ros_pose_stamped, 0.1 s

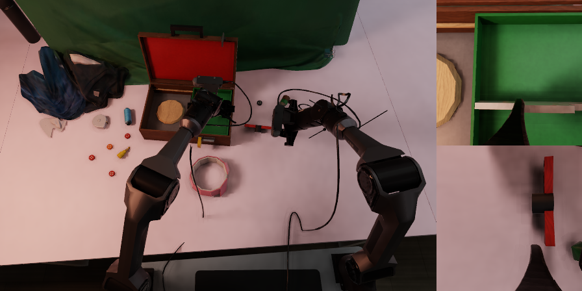R 445 -151 59, 34 40 -85, 94 -19 29, 39. L 508 58 87, 45 -6 -89, -15 -99 -1, 65. Camera -2 56 903, 42 -1 -91, -7 -100 -2
right_pose: {position: {x: 0.4445, y: -0.1510, z: 0.0587}, orientation: {x: -0.721, y: -0.636, z: -0.272, w: 0.040}}
right_gripper: {position: 0.0386}
left_pose: {position: {x: 0.5080, y: 0.0583, z: 0.0870}, orientation: {x: 0.969, y: -0.076, z: 0.235, w: 0.011}}
left_gripper: {position: 0.0655}

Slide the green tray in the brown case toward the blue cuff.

right_pose: {position: {x: 0.4445, y: -0.1510, z: 0.0587}, orientation: {x: -0.722, y: -0.636, z: -0.271, w: 0.040}}
right_gripper: {position: 0.0392}
left_pose: {position: {x: 0.5076, y: 0.0576, z: 0.0899}, orientation: {x: 0.968, y: -0.079, z: 0.238, w: 0.018}}
left_gripper: {position: 0.0660}
